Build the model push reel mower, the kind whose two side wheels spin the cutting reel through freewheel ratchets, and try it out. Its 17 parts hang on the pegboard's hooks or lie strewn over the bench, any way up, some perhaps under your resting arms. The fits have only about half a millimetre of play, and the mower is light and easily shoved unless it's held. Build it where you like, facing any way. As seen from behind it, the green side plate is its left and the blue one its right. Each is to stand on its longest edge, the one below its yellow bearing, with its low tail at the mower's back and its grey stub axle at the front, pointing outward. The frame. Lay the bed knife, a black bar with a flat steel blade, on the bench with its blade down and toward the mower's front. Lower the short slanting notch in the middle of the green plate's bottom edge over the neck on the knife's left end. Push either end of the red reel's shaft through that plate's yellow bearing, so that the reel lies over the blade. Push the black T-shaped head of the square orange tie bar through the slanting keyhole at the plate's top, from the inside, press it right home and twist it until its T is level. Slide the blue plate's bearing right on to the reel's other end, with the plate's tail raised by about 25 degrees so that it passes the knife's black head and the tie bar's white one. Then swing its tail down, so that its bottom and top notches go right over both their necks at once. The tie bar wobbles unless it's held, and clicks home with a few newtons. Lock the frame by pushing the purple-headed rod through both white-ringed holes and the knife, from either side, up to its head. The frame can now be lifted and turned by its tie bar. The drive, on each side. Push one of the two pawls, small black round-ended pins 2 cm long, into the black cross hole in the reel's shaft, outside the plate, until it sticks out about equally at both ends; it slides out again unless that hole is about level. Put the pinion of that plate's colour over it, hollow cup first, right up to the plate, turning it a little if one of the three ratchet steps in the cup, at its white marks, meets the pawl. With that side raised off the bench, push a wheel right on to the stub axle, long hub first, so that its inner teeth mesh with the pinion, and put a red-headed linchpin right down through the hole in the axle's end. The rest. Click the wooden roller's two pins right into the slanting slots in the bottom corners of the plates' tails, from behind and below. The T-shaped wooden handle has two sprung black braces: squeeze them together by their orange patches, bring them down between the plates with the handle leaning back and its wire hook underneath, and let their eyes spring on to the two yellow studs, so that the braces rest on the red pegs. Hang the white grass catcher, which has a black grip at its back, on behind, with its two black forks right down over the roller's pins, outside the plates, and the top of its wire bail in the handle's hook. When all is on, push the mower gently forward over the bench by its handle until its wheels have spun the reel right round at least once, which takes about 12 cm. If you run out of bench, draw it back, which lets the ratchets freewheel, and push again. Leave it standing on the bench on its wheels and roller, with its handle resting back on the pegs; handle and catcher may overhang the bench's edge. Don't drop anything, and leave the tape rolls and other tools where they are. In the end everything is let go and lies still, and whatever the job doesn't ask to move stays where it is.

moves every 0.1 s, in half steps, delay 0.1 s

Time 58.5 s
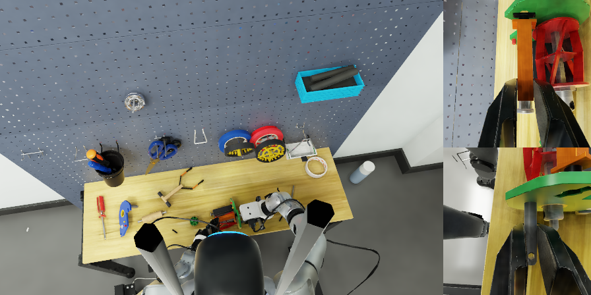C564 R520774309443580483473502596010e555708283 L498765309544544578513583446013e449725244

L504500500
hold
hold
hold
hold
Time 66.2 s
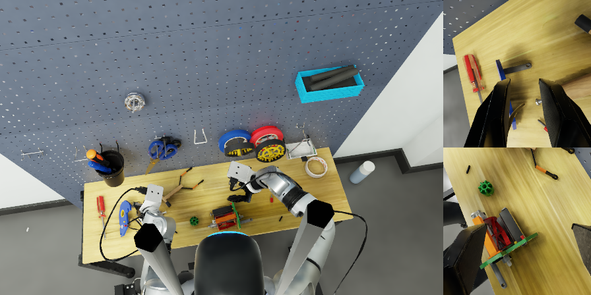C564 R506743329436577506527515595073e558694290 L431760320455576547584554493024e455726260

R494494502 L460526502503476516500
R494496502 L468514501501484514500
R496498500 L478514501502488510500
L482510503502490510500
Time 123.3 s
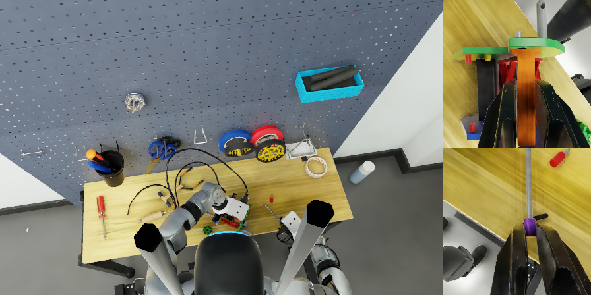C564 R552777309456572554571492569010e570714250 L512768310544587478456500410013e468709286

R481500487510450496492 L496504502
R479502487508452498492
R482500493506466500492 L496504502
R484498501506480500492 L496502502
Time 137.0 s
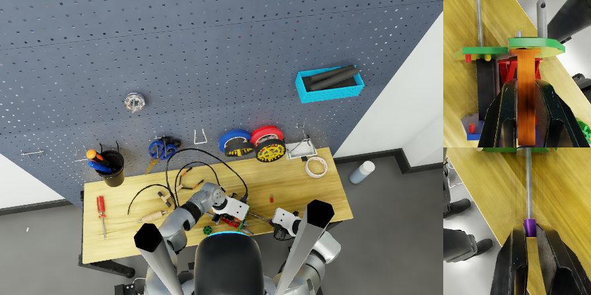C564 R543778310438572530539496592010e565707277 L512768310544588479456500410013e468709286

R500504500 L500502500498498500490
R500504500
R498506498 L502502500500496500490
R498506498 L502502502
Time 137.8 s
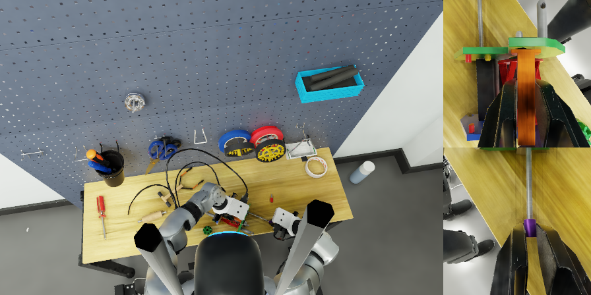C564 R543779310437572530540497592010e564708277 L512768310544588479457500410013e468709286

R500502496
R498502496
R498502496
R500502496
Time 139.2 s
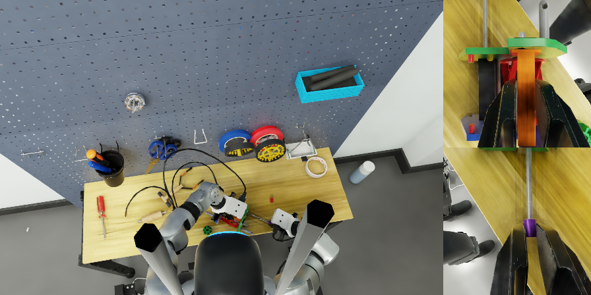C564 R542780309438572531541497591010e564708277 L511768311547585478457500410013e468709286

R500496496
R500496496
R500496498
hold
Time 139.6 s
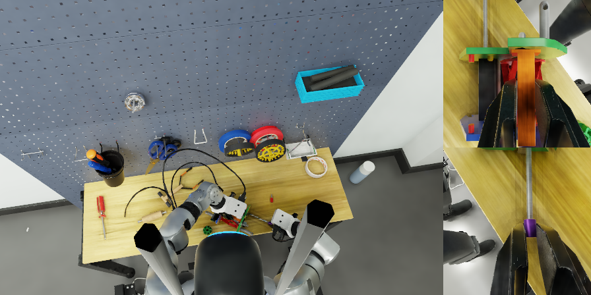C564 R542780309438572531541497591010e564708277 L511768311548585477457500410013e468709286

hold
hold
hold
hold
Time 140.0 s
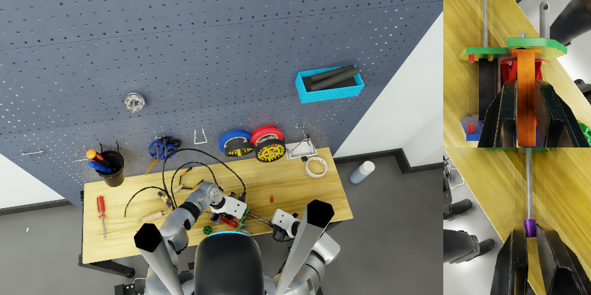C564 R542780309438572530541497591010e564707277 L511768311548585477457500410013e468709286

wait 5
R498500498 L502498502500496500490
R498502498 L502500502502496504490
L502502502502496506490
L502502502504498506490
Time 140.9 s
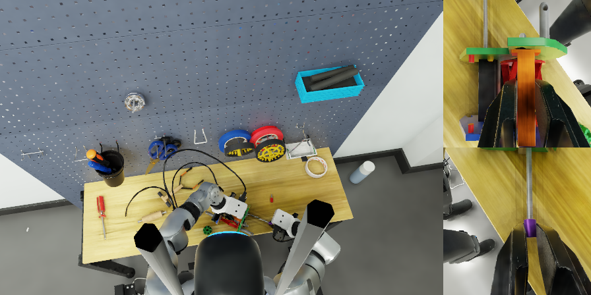C564 R542779309438572530541497591010e564707277 L512768310547585478458500409013e468709286

R498504498 L500504502504498506490
R498504496
R498502498
R498502496
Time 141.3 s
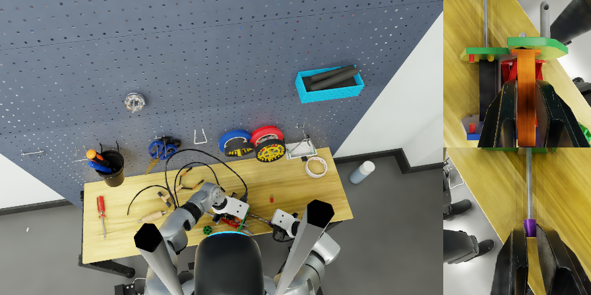C564 R542779309438572531540496591010e564707277 L512768310545587479458500409013e468709286

hold
hold
R498502498
R496500500496500500492
R496500500494500502492
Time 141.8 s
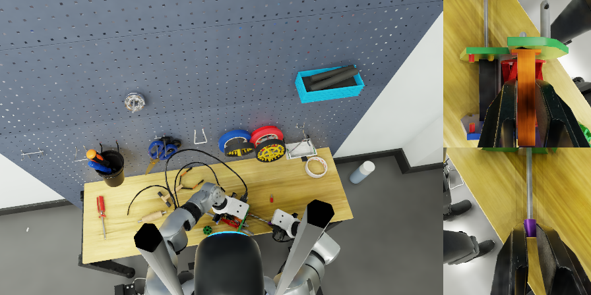C564 R542779309438572531541496591010e564707277 L512768310545587479458500409013e468709286

R494500500492500502492
R494500502494500502492
R494500502494500502492
R494500504494502502492
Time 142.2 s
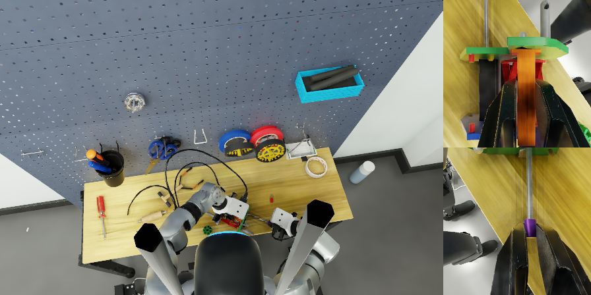C564 R541779309437572529541499591010e564707278 L512768310545587479458500409013e468709286

R492498504492502502492
R494498504
hold
hold
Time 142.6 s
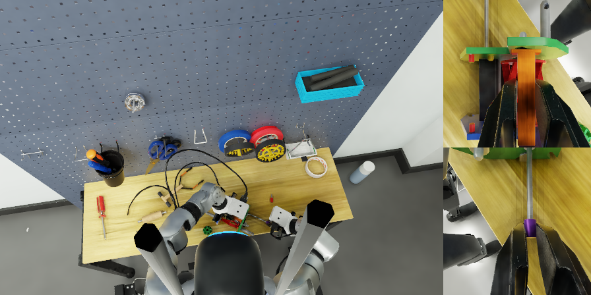C564 R540779309437573527542503591010e564707278 L512768310545587479458500409013e468709286

hold
R494500504496500502492
R486500507494500502492
R481500511492500504492
R480500509492500504492
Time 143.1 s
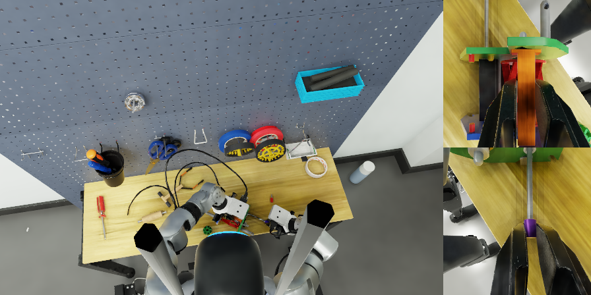C564 R539779310436573525542506591010e563707279 L512768310545587479458500409013e468709286

R479500511494500504492
R477500511494500502492
R475500511
R480502509496500502492
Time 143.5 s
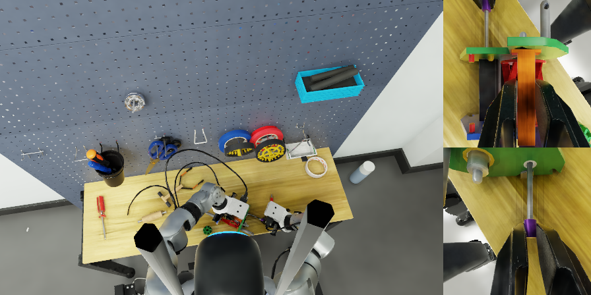C564 R535779312435573522541510591010e561707281 L512768310545587479458500409013e468709286

R482502507496500502492
R484500509
R484500507496500502492
R482500507
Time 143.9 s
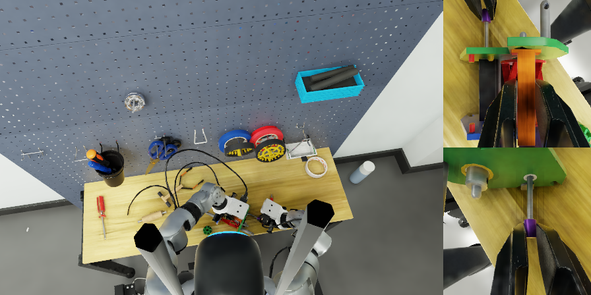C564 R532779313434573520541512590010e559707282 L512768310545587479458500409013e468709286

R488500505
R492500504
R494500502
R494500502
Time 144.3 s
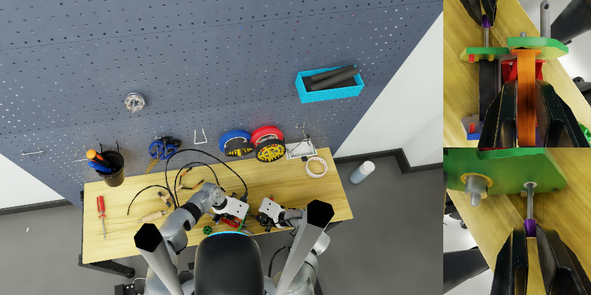C564 R531779314434572520541513590010e559707282 L512768310545587479458500409013e468709286

R494500502
R494500502
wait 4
R494500504494500504492
R488500505488498505492
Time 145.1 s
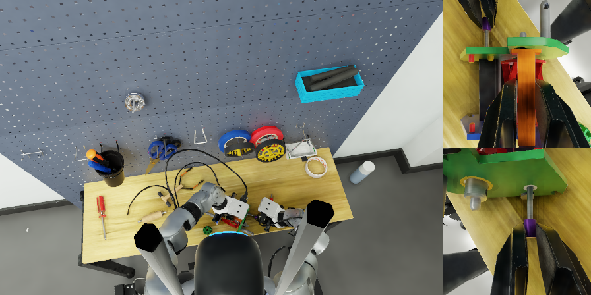C564 R530779314434572519541513590010e558708282 L512768310545587479458500409013e468709286

R489500512486500505492
R488500505486500505492
R494500504490500504492
R496500504
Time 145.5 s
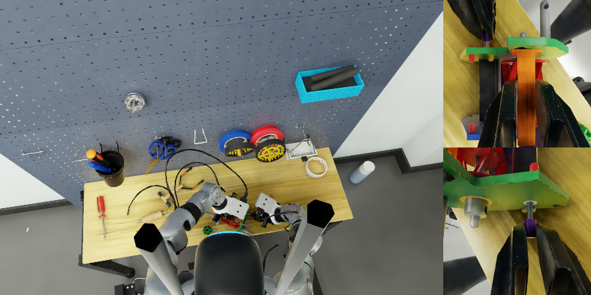C564 R527779316431571513540522589010e554710283 L512768310545587479458500409013e468709286

R494500506
R492500504
R492500506
R494500504
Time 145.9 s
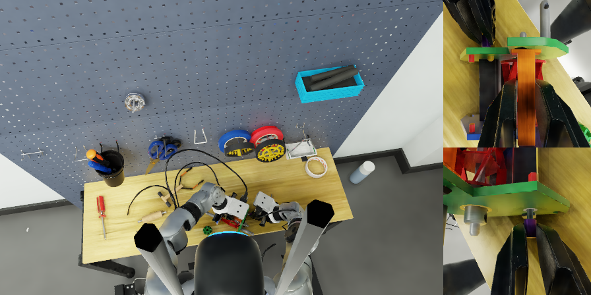C564 R525779316431571512539524589010e553711283 L512768310545587479458500409013e468709286

hold
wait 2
R496500502
R494500504
R492500506498500500492
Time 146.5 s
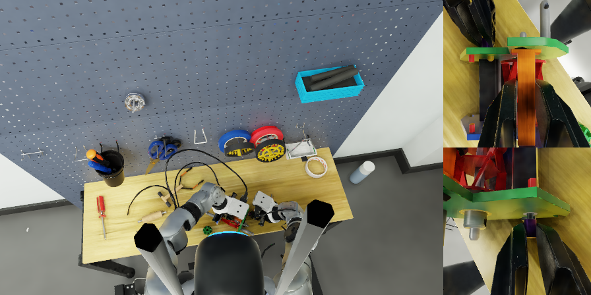C564 R524779317431571512540524589009e552711283 L512768310545587479458500409013e468709286

R492500506
R496500502
hold
hold
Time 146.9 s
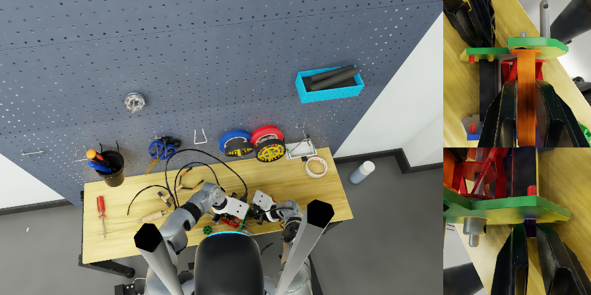C564 R523779317431571511539525589009e551712283 L512768310545587479458500409013e468709286

hold
R498500502500500502514
R498500502500500502509
R502498504502502500506
R504498506
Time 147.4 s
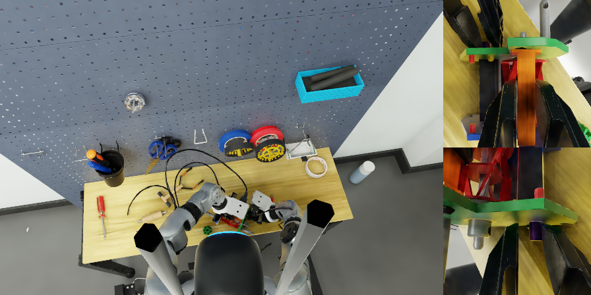C564 R522779316430570509538526589019e550712283 L512768310545587479458500409013e468709286

R504498506
R504500506
R520490497
R536484494
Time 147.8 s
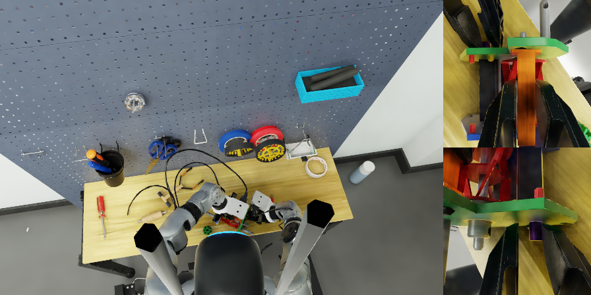C564 R523779316430570511539526589019e551711283 L512768310545587479458500409013e468709286

R529484483
R541476484500500498506
R557464483500500498506
R545472488
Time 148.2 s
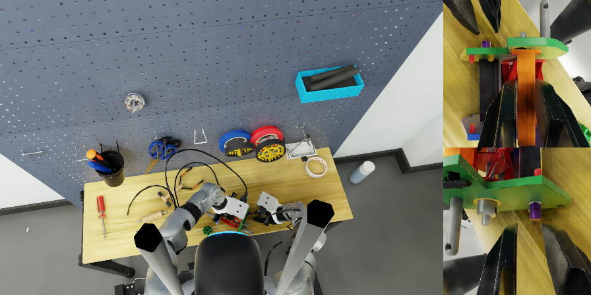C564 R529775314429570511538525589022e557707284 L512768311545587479458500409013e468709286

R520488491
R506498498
R508498500
R512498503
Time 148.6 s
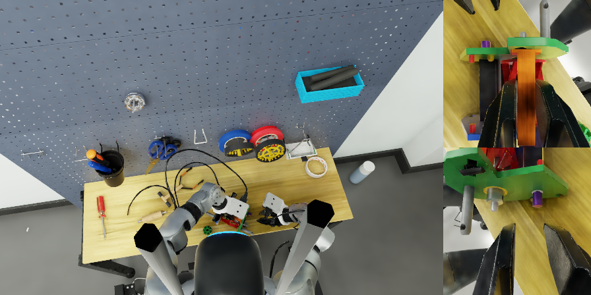C564 R531773313428569509537526589024e561703284 L512768311545587479458500409013e468709286

R512500505
R510500504
R508500504
hold
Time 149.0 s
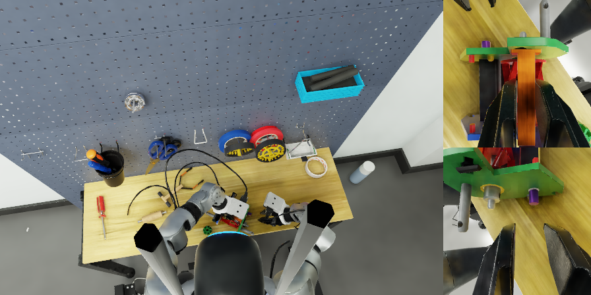C564 R532773313429570510538525589024e561703284 L512768311545587479458500409013e468709286

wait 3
R504502500500500498500e502498500
R518506499500500492500e502500498
R536514500503498486500e502502498
R558518501507494478500e500506496
R574522501509488470500e498510494
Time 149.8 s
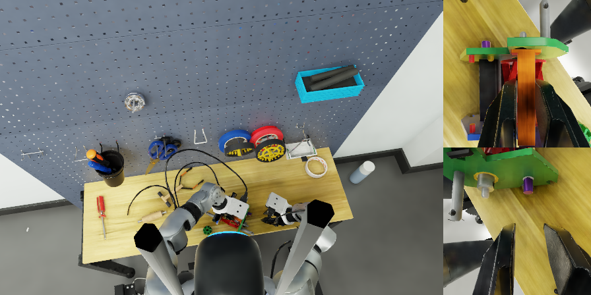C564 R538775313435575511539521589024e561703283 L512768311545587479458500409013e468709286

R584518502510482466500e498510494
R594516504512478460500e498512492
R594510506514472457500e498514492
R592500512516464455500e498512490
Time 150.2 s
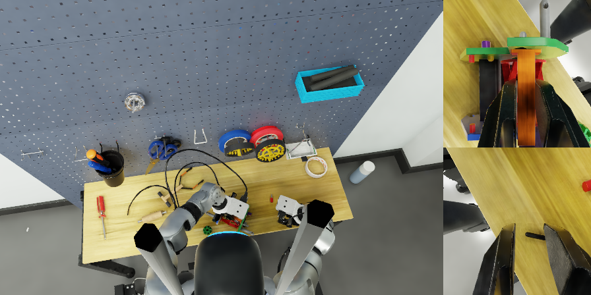C564 R552777313449586509533510594024e561705282 L512768311545587479458500409013e468709286

R585494514514456453500e499516488
R577486518514450453500e499518486
R557482519512442455500e497518486
R535480520512436458500e497524482
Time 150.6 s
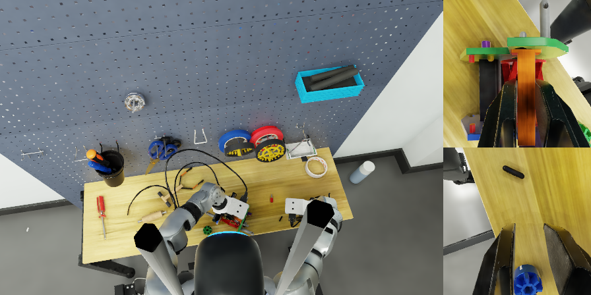C564 R567776316474596507504494600024e561707280 L512768311545587479458500409013e468709286

R521480519510432458500e499526476
R499482518510430464500e501522478
R481480519507428470500e505512482
R455488512505428478500e501514484
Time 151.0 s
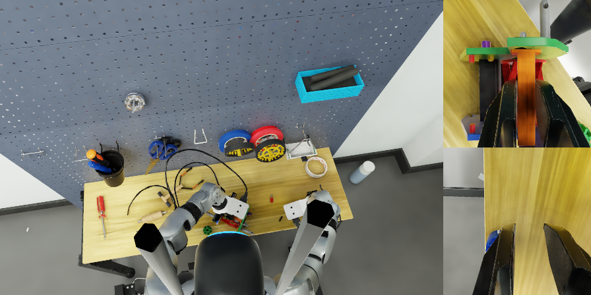C564 R569774318494600505463493593024e561711277 L512768311545587479458500409013e468709286

R450492500503430480500e501514482
R444496493501434486500e501514482
R440498489498440490500e499512486
R445500483498448492500e499510488
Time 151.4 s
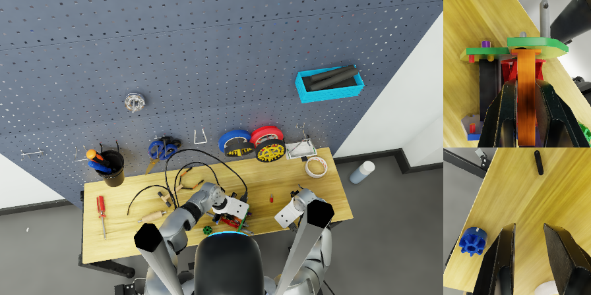C564 R562773318502600505433497575024e561713274 L512768311545587479458500409013e468709286

R449504482498456496500e499510486
R457502484498466498500e498508490
R470502489498478500500e498504494
R480502493500488502500e498504496
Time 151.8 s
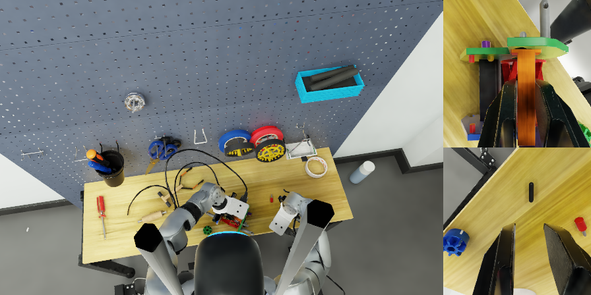C564 R556773315505600505418501557024e561714273 L512768311545587479458500409013e468709286

R486502495500494504500
R490500498
R492500498
R492500498
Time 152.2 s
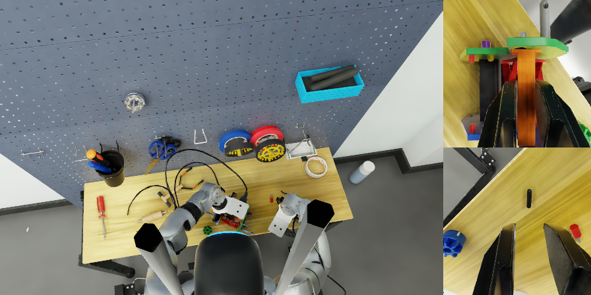C564 R555773314505600505416502554024e561714272 L512768311545587479458500409013e468709286

R492500500
R494500500
hold
hold
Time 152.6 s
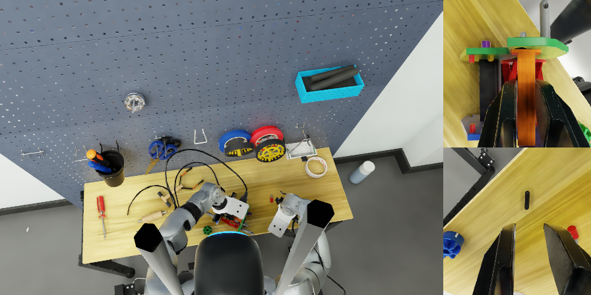C564 R554773314504600505415501553024e561714272 L512768311545587479458500409013e468709286

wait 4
R502516500
R502528502
R508536500
R508526500
R508520500
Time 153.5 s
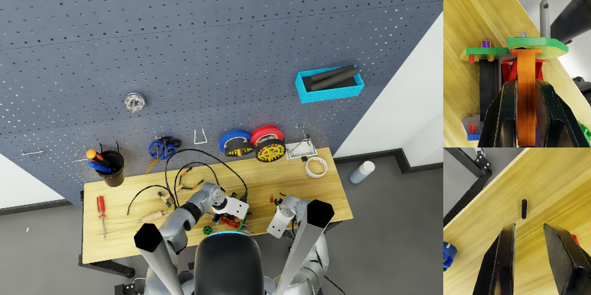C564 R553777314502600505415499553024e559714273 L512768311545587479458500409013e468709286

R506518502
R506518504
R508518504
R508518502
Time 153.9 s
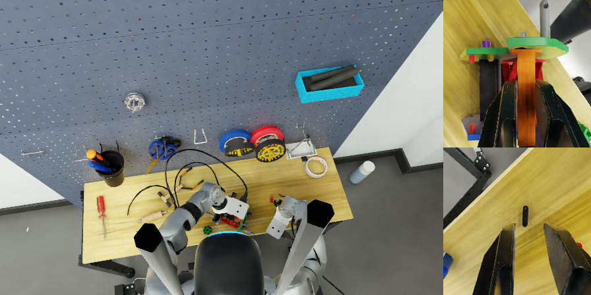C564 R553781314502600505415499553024e558714275 L512768311545587479458500409013e468709286

R508514502
R506510500
R506506502
R504504502500498496477
